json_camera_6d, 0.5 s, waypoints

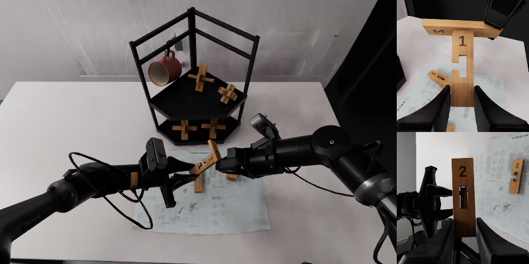R 62 81 521, -76 21 61, 64 34 68, 24. L -19 104 571, 91 1 42, 28 74 -62, 24. Camera 715, -1 -57 -82
{"right": {"position": [0.062, 0.081, 0.521], "rotation": [0.068, -0.915, 0.397, 0.644, 0.344, 0.683], "gripper": 0.024}, "left": {"position": [-0.019, 0.104, 0.571], "rotation": [0.317, -0.675, -0.666, 0.279, 0.737, -0.615], "gripper": 0.024}}

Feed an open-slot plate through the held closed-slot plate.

{"right": {"position": [0.061, 0.081, 0.521], "rotation": [0.065, -0.916, 0.395, 0.642, 0.342, 0.686], "gripper": 0.012}, "left": {"position": [-0.012, 0.092, 0.567], "rotation": [0.321, -0.661, -0.679, 0.259, 0.751, -0.608], "gripper": 0.012}}
